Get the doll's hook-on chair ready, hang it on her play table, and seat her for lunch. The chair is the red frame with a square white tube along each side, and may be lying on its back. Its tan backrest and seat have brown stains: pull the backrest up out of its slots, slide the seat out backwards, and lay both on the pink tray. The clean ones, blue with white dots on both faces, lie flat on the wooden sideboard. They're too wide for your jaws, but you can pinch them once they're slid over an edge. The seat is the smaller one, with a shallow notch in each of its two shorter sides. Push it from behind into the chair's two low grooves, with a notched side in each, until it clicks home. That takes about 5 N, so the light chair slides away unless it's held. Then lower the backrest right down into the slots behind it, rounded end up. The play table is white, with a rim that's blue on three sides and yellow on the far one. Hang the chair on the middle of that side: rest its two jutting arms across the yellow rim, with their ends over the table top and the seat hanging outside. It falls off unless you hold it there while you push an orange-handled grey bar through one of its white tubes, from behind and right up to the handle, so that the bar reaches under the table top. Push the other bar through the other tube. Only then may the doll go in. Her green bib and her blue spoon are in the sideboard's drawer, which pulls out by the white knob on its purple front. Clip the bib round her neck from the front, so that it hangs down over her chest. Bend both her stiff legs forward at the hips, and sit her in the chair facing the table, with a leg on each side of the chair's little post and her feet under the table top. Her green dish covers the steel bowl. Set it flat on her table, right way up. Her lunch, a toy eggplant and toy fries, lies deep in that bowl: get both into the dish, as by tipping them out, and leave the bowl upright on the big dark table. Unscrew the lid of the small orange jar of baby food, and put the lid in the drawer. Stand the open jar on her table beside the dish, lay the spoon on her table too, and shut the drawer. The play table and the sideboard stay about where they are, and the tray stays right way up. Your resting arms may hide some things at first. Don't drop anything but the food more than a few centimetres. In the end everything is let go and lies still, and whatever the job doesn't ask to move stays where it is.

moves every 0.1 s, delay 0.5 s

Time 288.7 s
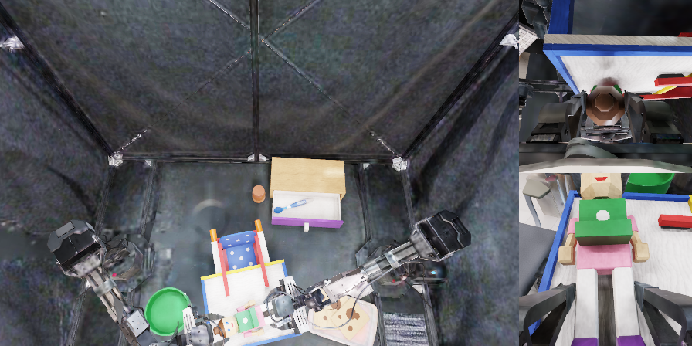C564 R503770261427565481525500403057 L473765252576561523474497596050

L521481510496499506500
L522484510496499506500
L524485511496499507500
L524487511497499507500
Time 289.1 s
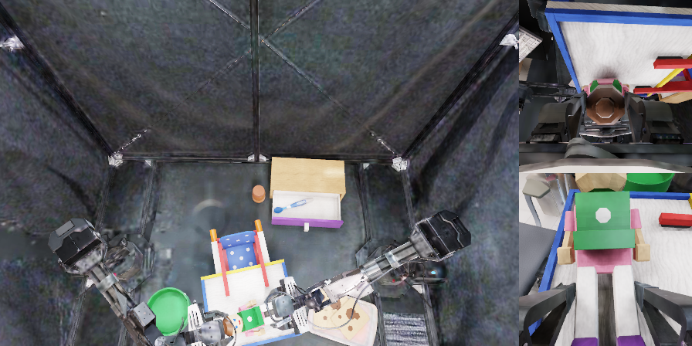C564 R503770261427566481524499403057 L477756253568570521473497596050

R499499502 L525489511497498507500
L526492512497498507500
L526494512497499507500
R499498501 L525496512497499506500
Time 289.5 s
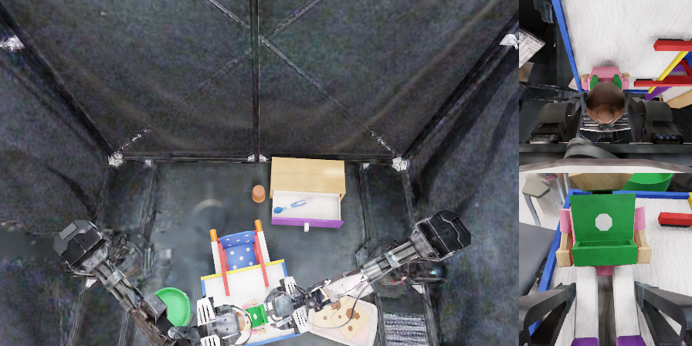C564 R503770261427566481524499403057 L483750255561577518473498596050

R499498501 L522498510497499505500
L519500509498499503500
L516500508
L514501507
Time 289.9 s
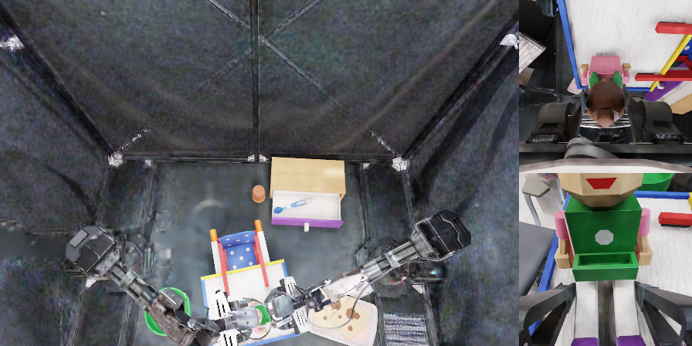C564 R503770261427566481524499403057 L490746257553583516473498596050

L514502507500500501500
L510501506
L508501505
R499500501 L504503505
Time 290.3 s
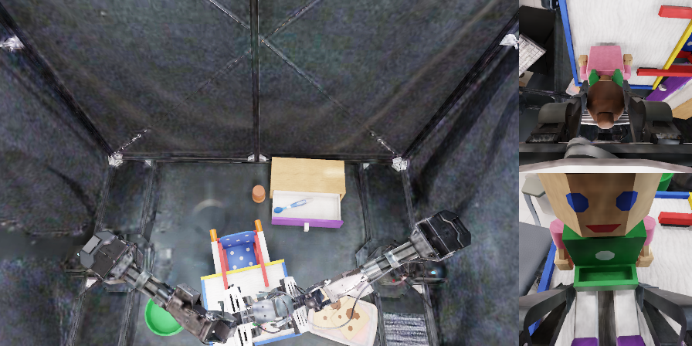C564 R503770261427566481524499403057 L496746259547587515473499596050

R499502501 L502505504
R499503501 L500506503
R498502501 L498507503
R499503501 L497507502
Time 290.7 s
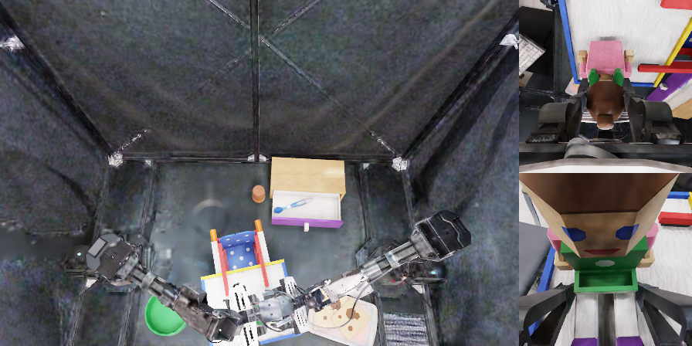C564 R503770261427566481524499403057 L499745260546587514473498596050

R499503500 L496507501
R500503500 L495507501
R500504500 L495507499
R500503499 L496507500
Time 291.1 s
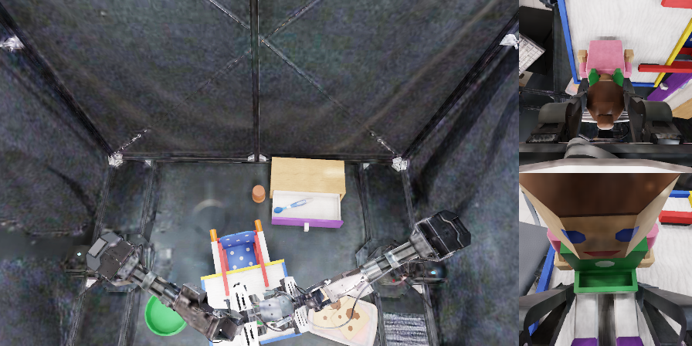C564 R504771261427566481524499403057 L499746260547587514473498596050

R500503500 L496506500
R500504500 L496506500
R500503500 L496506499
R501503499 L497507500
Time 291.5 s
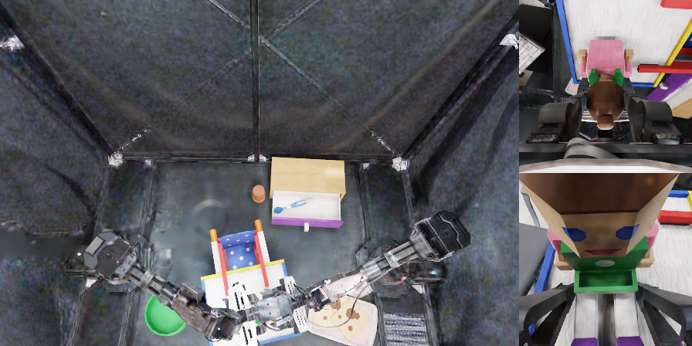C564 R503771262427565481524499403057 L499746260548587514473499596050

R501503499 L497506500
R501503499 L497506500
R501503499 L497506500
R500502500 L497506500
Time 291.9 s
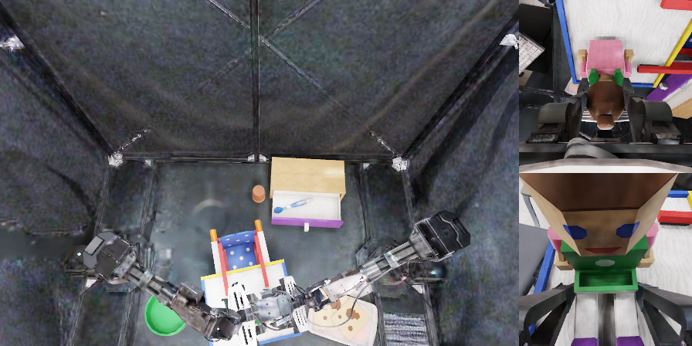C564 R503771262427565481524499403057 L498746260548587514473499596050

R501502499500499499514 L497506500499499501514
R501503499500499499508 L497506500499499501513
R501503500500500499507 L498504500500500501508
R501503499 L499502499
R502503498
R502504499
R502504498
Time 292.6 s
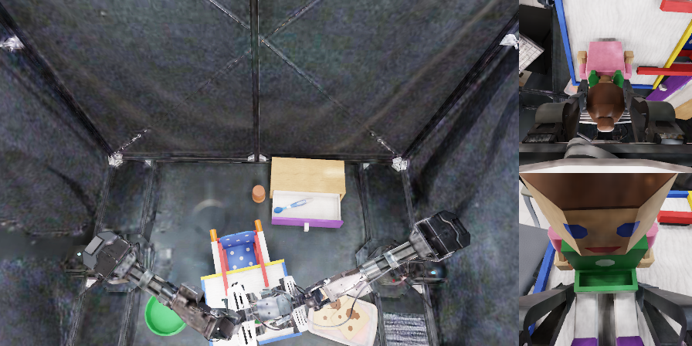C564 R503771262426565481524498403060 L498747260547587515472499596058

R502504498 L499502499
R509497500 L494490497
R515489502 L487479495
R521482503 L482467494
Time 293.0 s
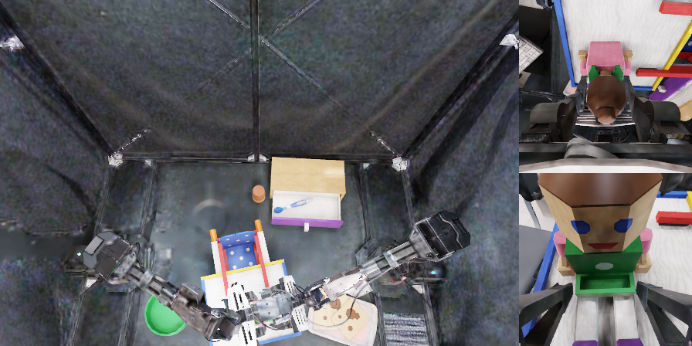C564 R503771262426565481523498403064 L498748260547587515472498596062

R524481503 L480459491
R524484502 L473465492498498498500
R523487501 L467475493498496498500
R520491500501498498500 L455499491497491500487
R517493499501498498500 L444521491497488503487
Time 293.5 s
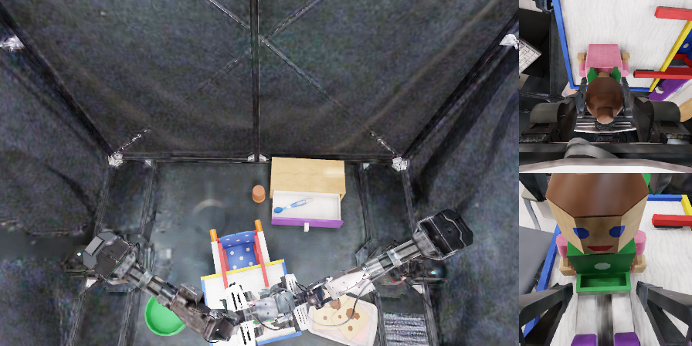C564 R504768263426565481523498403064 L496747261545588516471497596062

R514498499502498498500 L438533490498487504484
R512500498502498498500 L437538490498487504490
R510503497502498497500 L438538491498487504486
R507506497502498497500 L439539491498487505490
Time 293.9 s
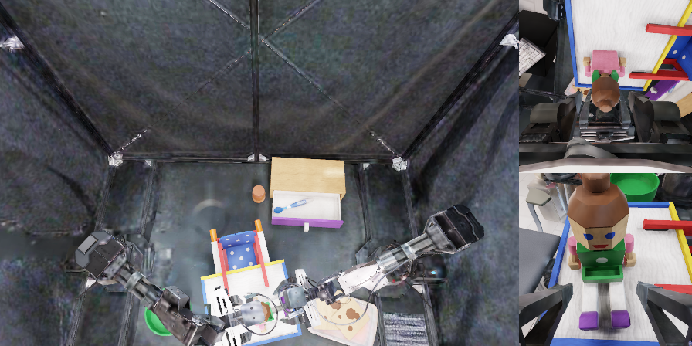C564 R510759265425564481522498403064 L486739257544588517467498595060

R505506496501498498500 L444536492499488505495
R505505496 L448533494499489505500
R505505496 L457528495499491504500
R505506497 L464523496499492503500
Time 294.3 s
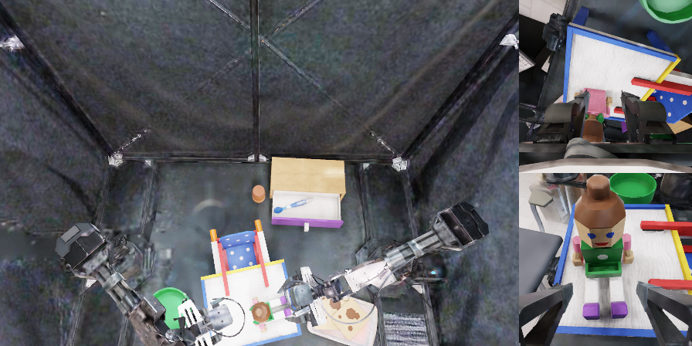C564 R513756265425564481522497403064 L468749254537591521453499588041

R504507497502499498500 L473518498499494502500
R504506497 L479514499499495502500
R505507497502498498500 L484510500500497502500
R505507496501498498500 L487508500500498501500
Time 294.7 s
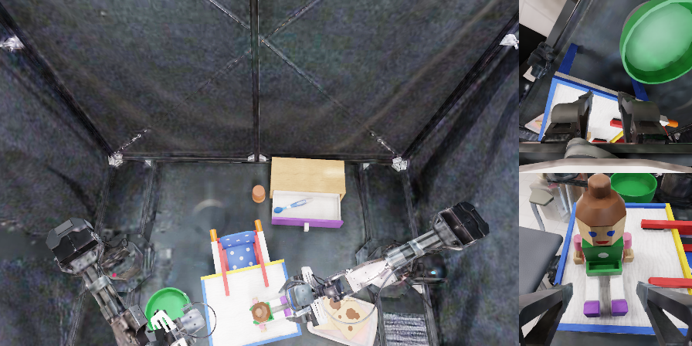C564 R514756265426564481523497403064 L448762251528593525439497579032

R505507497 L491505501
R505507497 L494503502
R504506497 L497501502
R504507497502499498500 L497501502
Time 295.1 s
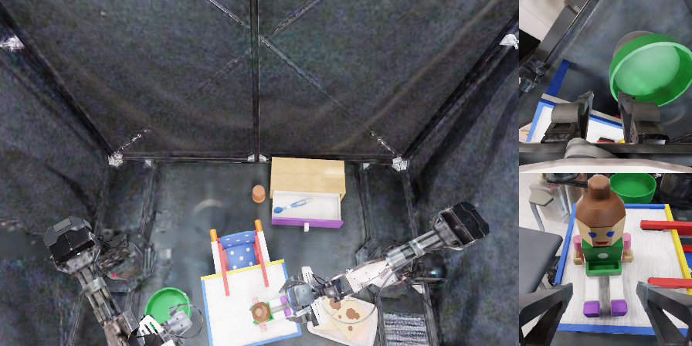C564 R514756266425564481522498403064 L438769249523594525432497574032

R504507497502499498500 L498501502
R504507497502498498500 L498501502
R505507496501498498500 L498501502
R504507496501498498500 L497501503
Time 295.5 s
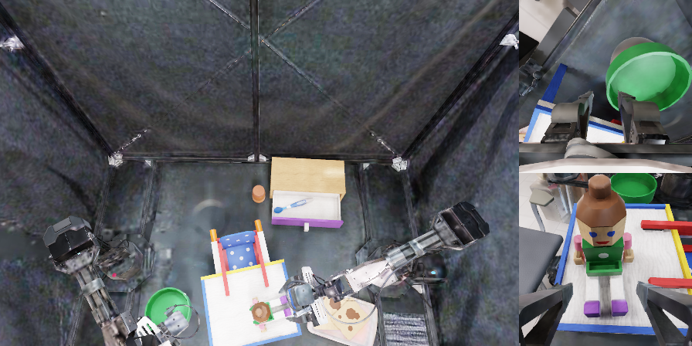C564 R514756265425564481523498403064 L436770249523594526432497573032

R504507497 L497501503
R504507497501499498500 L498500502
R504506497 L498501502
R504508497502499497500 L498500501
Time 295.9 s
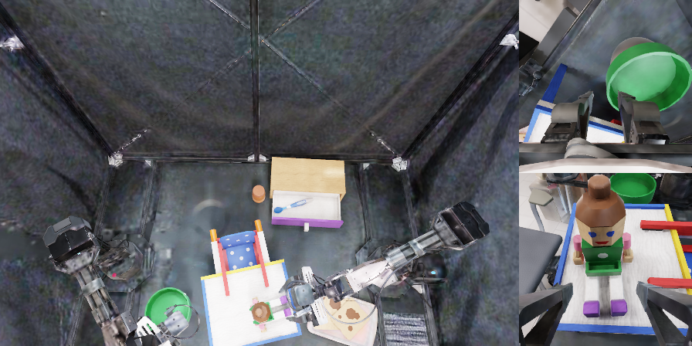C564 R514756266425564481523498403064 L436771248523594525432497573032

R505508497502499497500 L498500501
R504507497 L498500501
R504506497 L498500501
R504506496 L498500502
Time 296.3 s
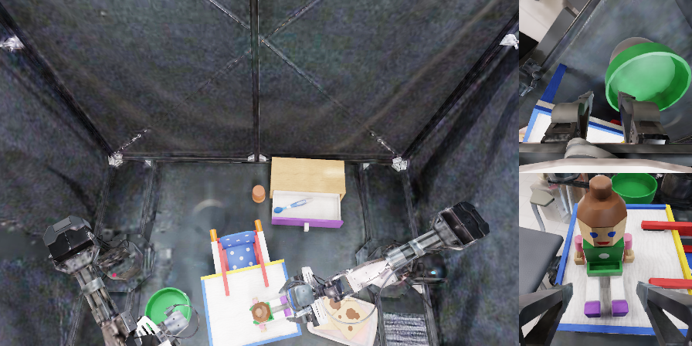C564 R514756265425564481523498403064 L435771249523594526432496573032

R504506496 L499500502
R504505496 L499500502
R504505496 L498500501
R503506496 L498500501
R503506496 L498500501
R503505496 L499500502
R504505496 L498500501
R503505496 L498500501
R503506495 L498500501
R501494496503496496500 L499508504
R498481496505494493500 L501516506
R494466497507492490500 L502521507
R491456499508491488500 L504522509
R492456498508491487500 L506522510
R493459497508490487500 L505522509
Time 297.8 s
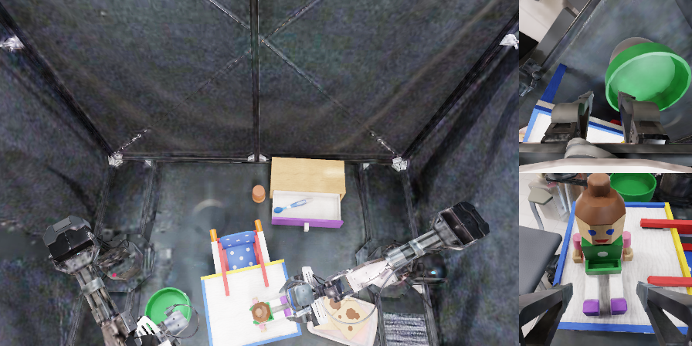C564 R514756266426564482522498403064 L435771249523594526432497573032

R493467497507489488500 L505519508
R493475497507488489500 L503516508
R492486497506482489500 L502511506
R491494496505477489500 L501508505
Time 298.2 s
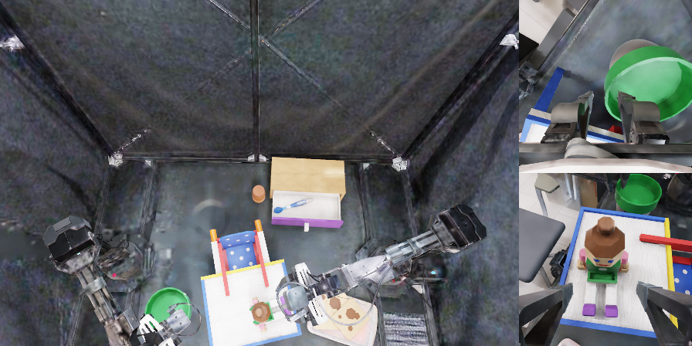C564 R512742266435573481533504406064 L436777250523594524432497574032

R490509497502474490500 L501505504502499501468
R489519497500471491500 L501505504502498501468
R492522495499474491500 L501504504502499501482
R494522495498478492500 L500504504
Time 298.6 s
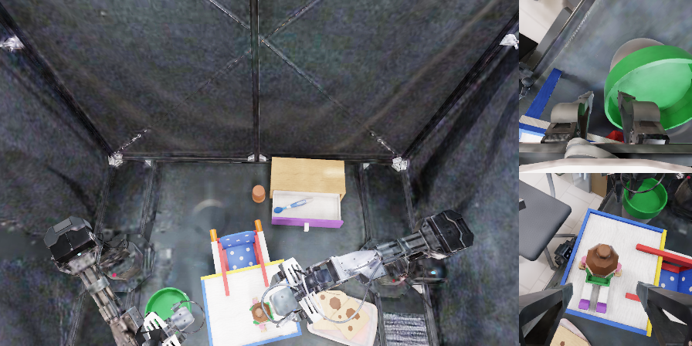C564 R508729266447582479546508412064 L437782251523594524432498573032

R498516494498483494500 L501503504
R500512493498486495500 L501504504
R500508494499489496500 L501504504
R501507495499491497500 L500504504
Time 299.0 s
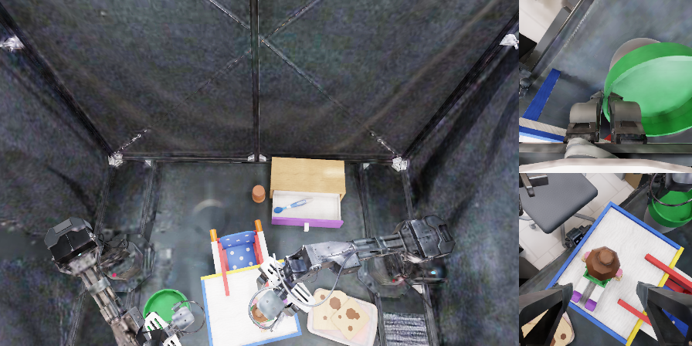C564 R504731267463587469572506431064 L437782252523594524432497573004

R503505495499494498500 L501504504
R504502495499496498500 L500504504
R504501494499497498500 L500503503
R504502495499497498500 L501504504
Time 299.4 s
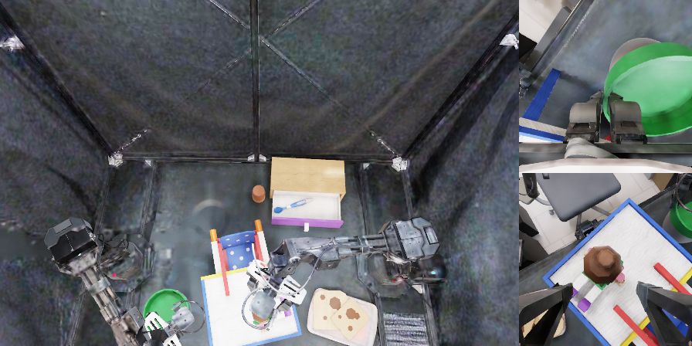C564 R501737267474589462584501445064 L437782252523594524432497573005

R504501495499497498500 L501504504
R504501495 L501504504
R504501495 L500503503
R504501494 L500503504
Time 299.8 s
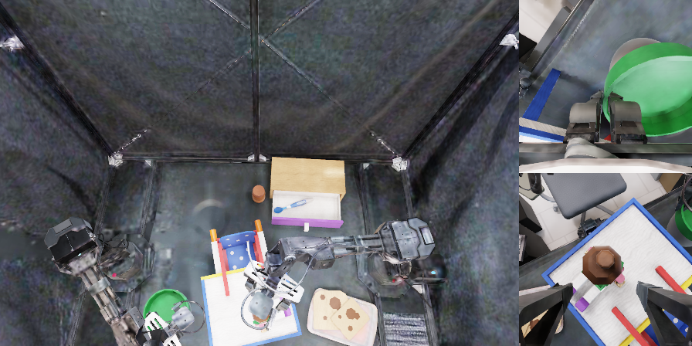C564 R501738267477589461586500449064 L437782252523594524432497573005

R504501495 L501504504
R504501494 L501504504
R504501494 L501504504
R505500495 L501504504
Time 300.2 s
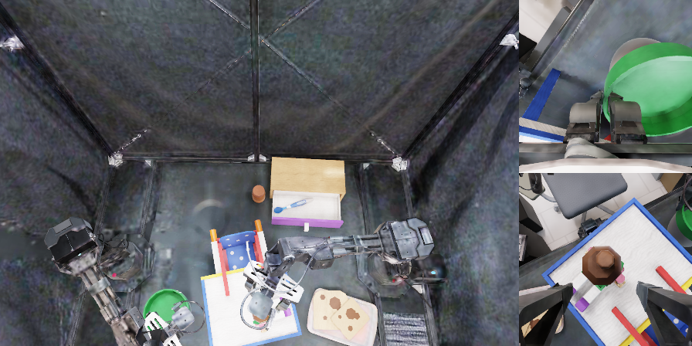C564 R501738267477589460586500449064 L437782252523594525432497573005

R505500495 L500503503
R505500495 L500503503
R504501495 L500503503
R504501495 L500503503
R504500495 L501503503
R503500495 L500503503
R503500496 L500503503
R503500496 L500503503
R503500496 L500503503
R503501496 L500503503
R503500495 L500503503
R502500497 L500503503
R502500497 L500503502
R500508493 L500503503
R499515490 L500503502
R498521488 L500503502
R499523486 L500503503
R499523487 L500503502
R499522487 L500503503
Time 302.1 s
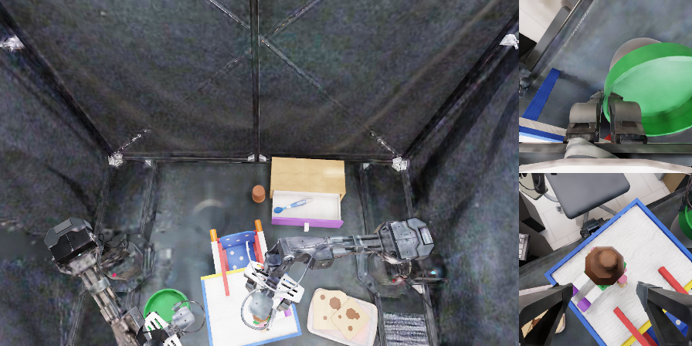C564 R501738267478589460587499450064 L437782252523594525432497573005

R500519489 L500503503
R501516491 L500503502
R502511493 L500503502
R504507495 L500503502
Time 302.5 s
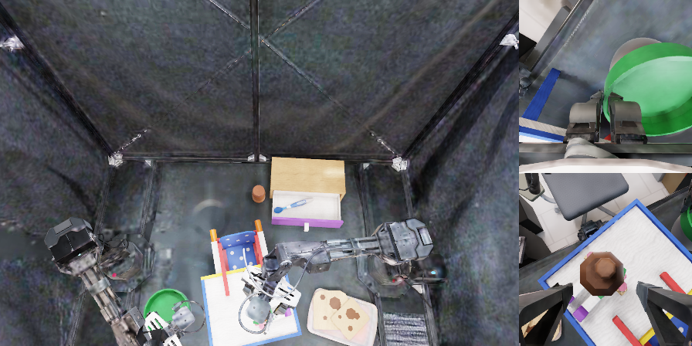C564 R499743264477588459586499450064 L437782252523594525432497573005

R504506495500499499460 L500503502
R504505496500499499460 L500503502
R504504496500499499460 L500503502
R504504497501499499460 L500503502
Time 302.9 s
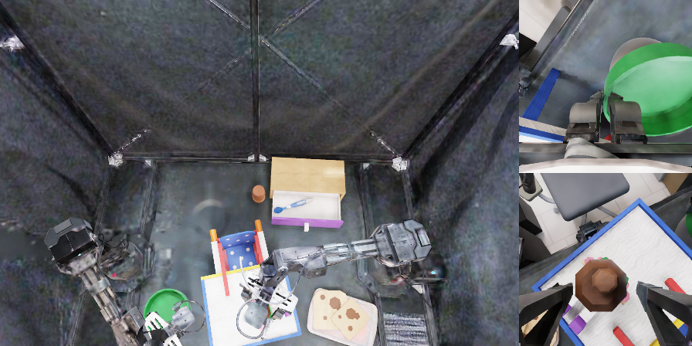C564 R498748262477588459586499450064 L437782252523594525432497573005

R505504497501499499460 L500503503
R505504497 L500503502
R504504497 L500503502
R504503498 L500503502
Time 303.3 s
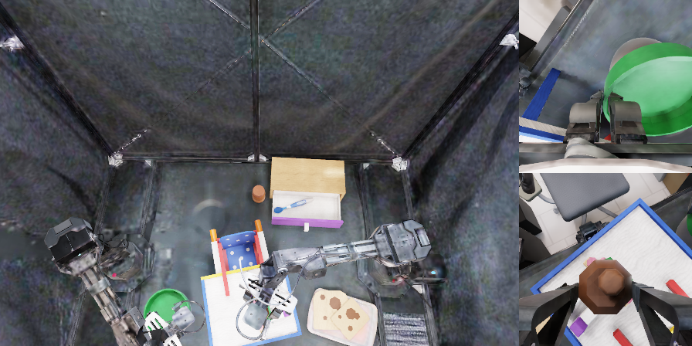C564 R498748262477588459586499450050 L437782252523594525432497573005

R504504498 L500503502
R504504498 L500503502
R504504498 L500503503
R504504498 L500503502
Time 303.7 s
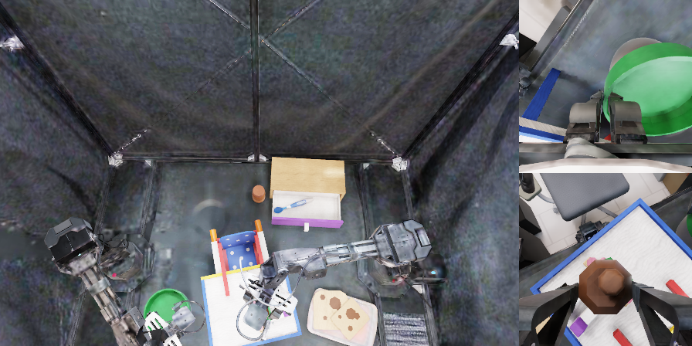C564 R498748262477588459586499450050 L437782252523594525432497573005

R504504498 L500503503
R504503497 L500503502
R503503498 L500503503
R503503498 L500503502
R503490498 L500503503
R503477498 L500502502
R502469504503506502490 L500503502
R500465509506513506490 L500503502
R501468519511523511490 L500503503
R503467526515530516490 L500503502
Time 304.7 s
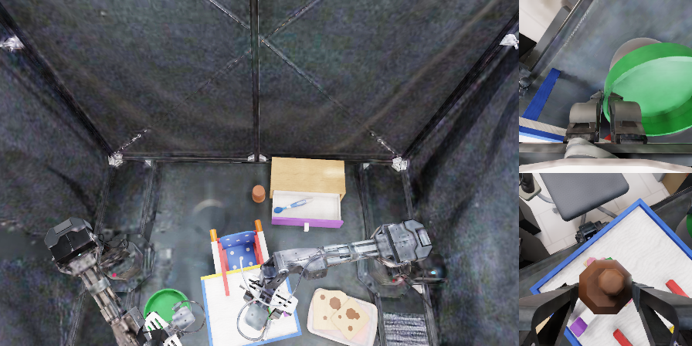C564 R498748262477589460587500450050 L437782252523594525432497573005

R503471530518533518490 L500503502
R504474532519534517490 L500503502
R504475534520534517490 L500502502
R504476535520535517490 L500503503
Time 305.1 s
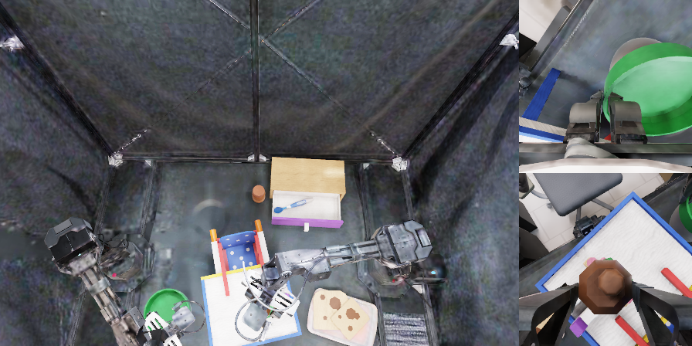C564 R499743264474591469580502441050 L437782252523594525432497573005

R504476535520534517490 L500503502
R503476535520534517490 L500503502
R499481532519531517490 L500503502
R495486527518528517490 L500503502
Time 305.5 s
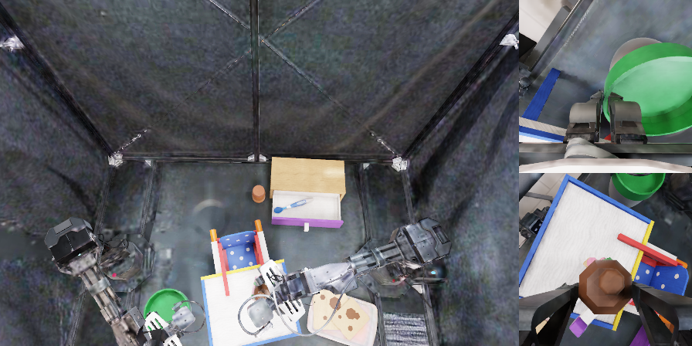C564 R500737273454589505547529417050 L437782252523594525432497573005

R484494523519526523490 L500503503
R475499520521525529490 L500503502
R468506512520517530490 L500503502
R465509505518509528490 L500503502
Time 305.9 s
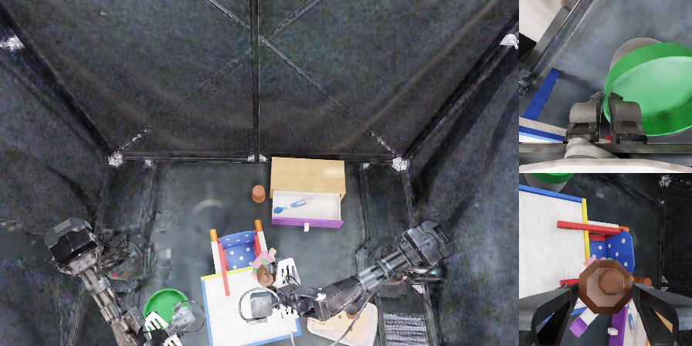C564 R502731284451574546503554416050 L437782252523594525432497573005

R470510501515504523490 L500502502
R475509499512502518490 L500503502
R485508500508501512490 L500503502
R491508501506501508490 L500503502
